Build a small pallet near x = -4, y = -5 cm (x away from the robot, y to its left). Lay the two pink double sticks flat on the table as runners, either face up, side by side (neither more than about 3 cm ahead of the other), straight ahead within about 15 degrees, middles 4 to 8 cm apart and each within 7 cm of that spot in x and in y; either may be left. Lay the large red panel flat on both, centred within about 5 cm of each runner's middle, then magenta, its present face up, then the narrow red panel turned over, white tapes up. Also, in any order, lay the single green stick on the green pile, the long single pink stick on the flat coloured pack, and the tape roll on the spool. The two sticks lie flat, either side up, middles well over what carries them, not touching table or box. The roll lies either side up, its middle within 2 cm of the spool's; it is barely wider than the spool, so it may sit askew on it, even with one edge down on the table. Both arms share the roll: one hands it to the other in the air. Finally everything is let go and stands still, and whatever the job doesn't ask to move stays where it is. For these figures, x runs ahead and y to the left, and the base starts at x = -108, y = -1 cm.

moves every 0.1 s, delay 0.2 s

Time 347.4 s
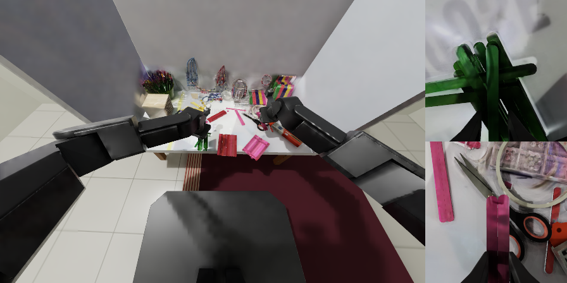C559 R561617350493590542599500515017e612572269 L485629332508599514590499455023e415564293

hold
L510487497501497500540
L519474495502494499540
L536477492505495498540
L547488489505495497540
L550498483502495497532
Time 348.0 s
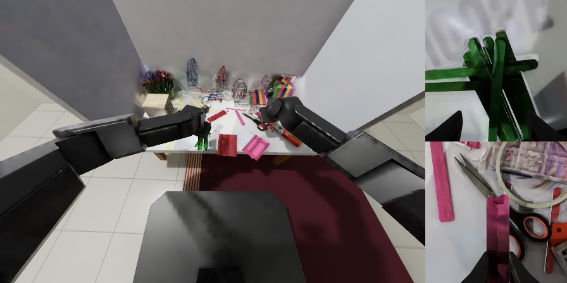C559 R561617350493590542599500515017e612572269 L484626331505599514593501463057e415564294

L532501488501497498516e527501510
L529505488501497499500e528501509
L528503491503494500500
L535501492503494499500
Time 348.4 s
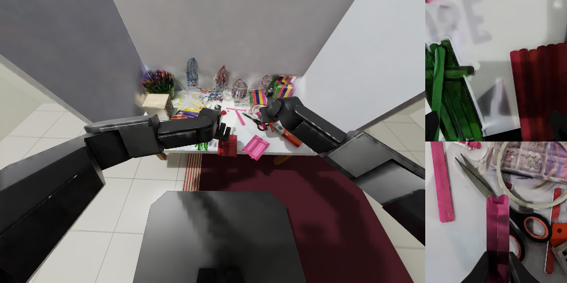C559 R561617350493590542599500515017e612572269 L500622328507598521596499471099e428566298

L534504490501496499500
L516508494
L508512497500497500500
L506514498501495501500
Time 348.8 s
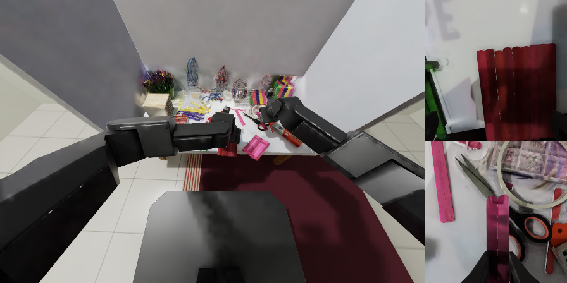C559 R561617350494590542599500515017e612572269 L511621324507597524598499479099e440568300

L508516496500495501500
L512512496500497500500
L509510497
L506510498500497500500
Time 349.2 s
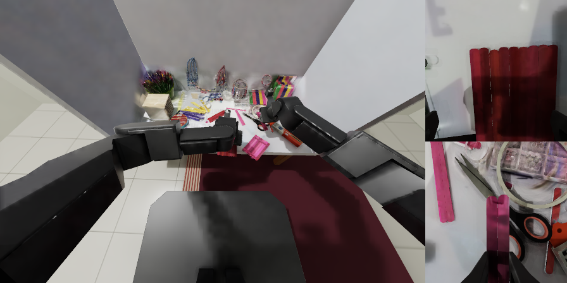C559 R561617350493590542599500515017e612572269 L512625324505597526599500484099e442570299

L506510498501497500500
L508510496500497500500
L507508497
L505505499
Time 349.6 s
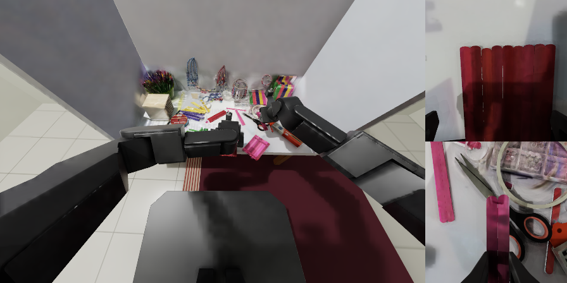C559 R561617350493590542599500515017e612572269 L515627323504596527599500486099e445573298

L503504500
L502503500
L502503499
L503503499
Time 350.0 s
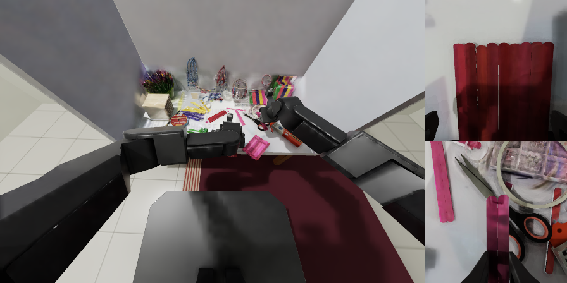C559 R561617350493590542599500515017e612572269 L515628322504596527599500487099e447574297

L503503499
L503502499
hold
hold
hold
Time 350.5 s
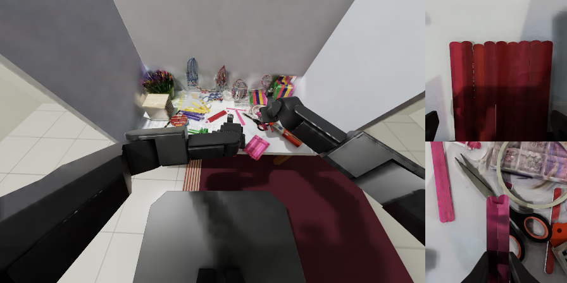C559 R561617350493590542599500515017e612572269 L516629322504596527599500488099e448574297

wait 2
L501503500
L503505501
L502505500
L503505500
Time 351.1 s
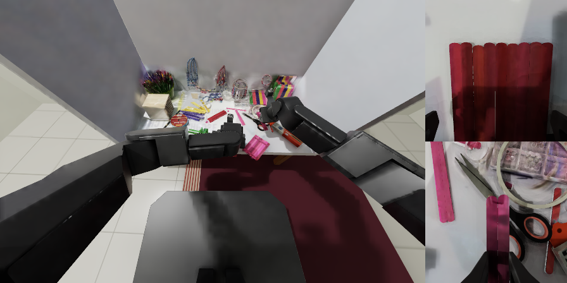C559 R561617350493590542599500515017e612572269 L516630322503596527599500488099e448575296

L503505501
L502505500
L501502499e500506495
Le499505496
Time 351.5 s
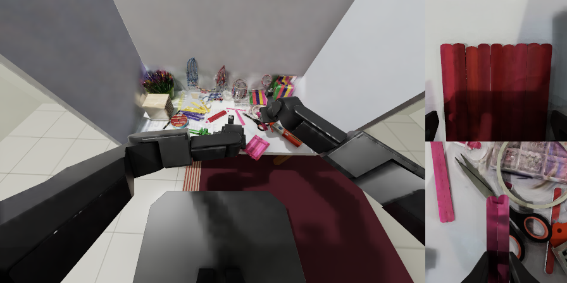C559 R561617350493590542599500515017e612572269 L517632322503596527599500488099e449576295

L501502498
hold
hold
hold
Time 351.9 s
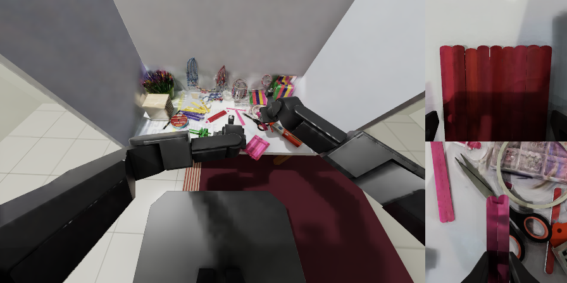C559 R561617350493590542599500515017e612572269 L518632323503596528599500488099e449578294

hold
L500502501
L500505500
L499507499
L499505498
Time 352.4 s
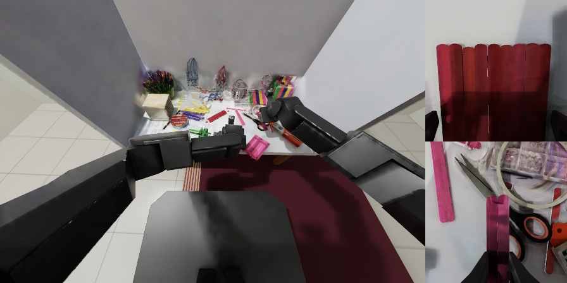C559 R561617350493590542599500515017e612572269 L518632323503596527599500488099e449578294

L499503499
L499503499
L499503499
L499503499
L499503499
L499503499
L499503499
L499503499500501500495
L499503499500501500495
L498503498499500500492
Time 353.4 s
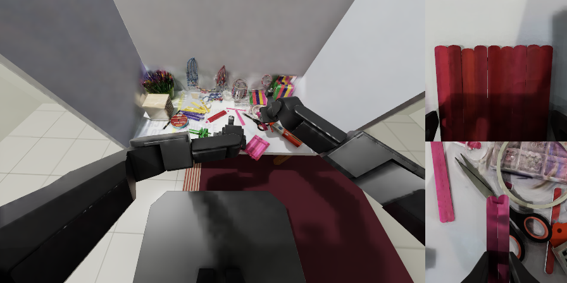C559 R561617350493590542599500515017e612572269 L518633323504596527599500488100e449578294

L498502497499500500492
L497502497499499500492
L498502498500500501492
L499502497500500500495
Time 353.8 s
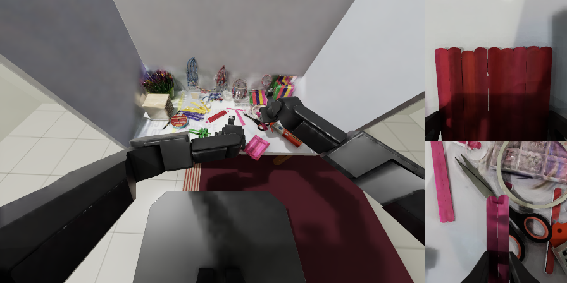C559 R561617350493590542599500515017e612572269 L518633323504596528599499487092e449579293

L498502498499500500506
L496487498
L496473498
L488465507502503500500
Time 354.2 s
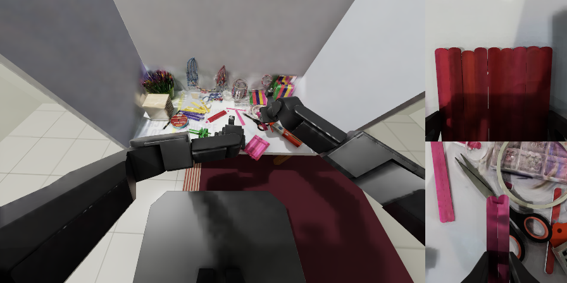C559 R561617350493590542599500515017e612572269 L518633323504596527599499488092e449578294

L477466515504504499500
L468474514503502500500
R489501497500501500500 L466484512
R479503493500502500500 L469486513502503499500
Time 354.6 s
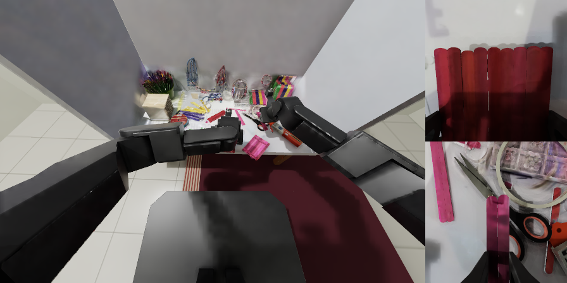C559 R561617350493590542599500515017e612572270 L512623324504596526599500487092e443572298

R468503491501501500500 L465489514501502499500
R472503490 L477490511
R472506488499499500500 L478490511502501499500
R471507487499502499500 L475490512502503499500e472485498
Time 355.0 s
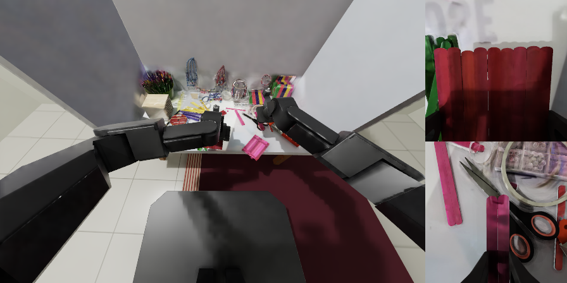C559 R556617349495590543599500510017e608574271 L498622328503597525599501485092e430568297

R459508485499502501500 L465489514e465483496
R467506487 L471490515
R470506487500499500500e485504509 L478490512502501499500
R470505487500502499500e481503512 L479490511502503498500
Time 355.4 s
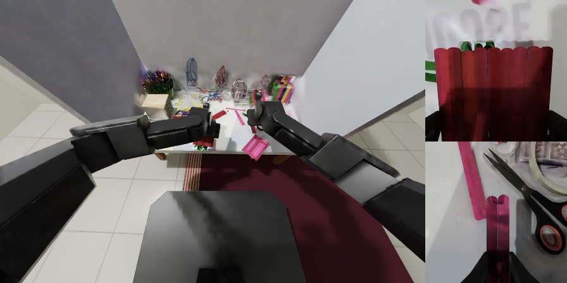C559 R546618346497590543600500506017e602578274 L488621332503597525599501484092e420565296

R462504487500501499500 L470491512
R456501489501501501500 L468493511
R458503488501501500500 L478493509501501500500
R462506488500501500500 L483494508
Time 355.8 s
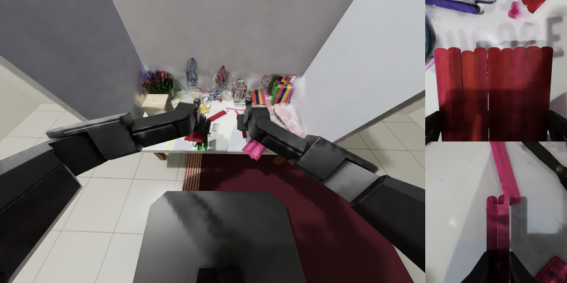C559 R538621341500591542600500501017e596580277 L480620335505596527598500482092e412563293

R468511490500501500500 L487494506
R479515493500503499500e480502508 L494495504
R485517493499503498500e484500507 L499495503
R487515493 L500495503
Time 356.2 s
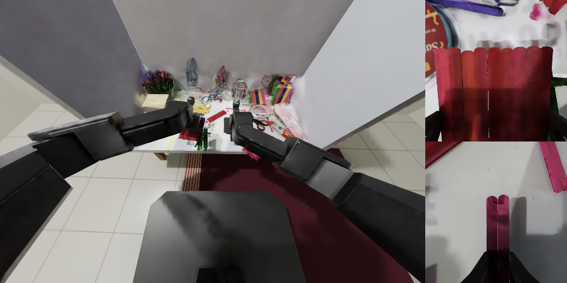C559 R522623337500590543600502497017e584584280 L473619337505596526598500481092e407561291

R490505500 L500495502
R495507500 L500495502
R498510499 L500496503
R499512498 L499496503
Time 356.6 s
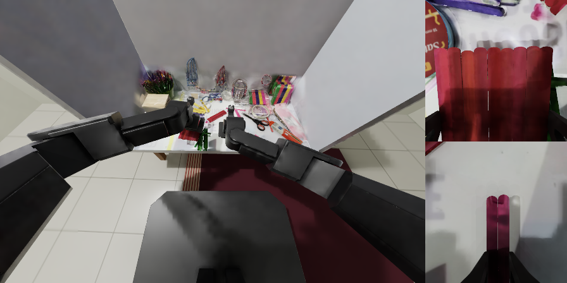C559 R518627336501591542600501495017e579585281 L473619337505596526598500481092e407561291

R497512496 L499497502
R498512496
R498511498499501500500
R499510498
